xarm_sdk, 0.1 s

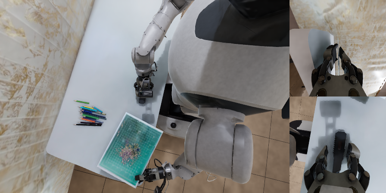R 201 73 30, -12 62 -78, 98 18 -2, 61. L 154 513 56, 94 35 2, -3 1 100, 3. Camera 170 210 851, 3 -15 -99, -98 -18 0
right.set_servo_cartesian([200.6, 72.8, 30.5, -178.6, -39.0, 99.2])
right.set_gripper_position(431)
left.set_servo_cartesian([154.2, 512.8, 56.1, 88.9, 1.2, 110.4])
left.set_gripper_position(18)

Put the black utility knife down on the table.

right.set_servo_cartesian([204.2, 70.2, 60.9, -179.1, -39.1, 99.5])
right.set_gripper_position(436)
left.set_servo_cartesian([176.3, 512.7, 60.6, 91.7, -1.1, 110.9])
left.set_gripper_position(0)
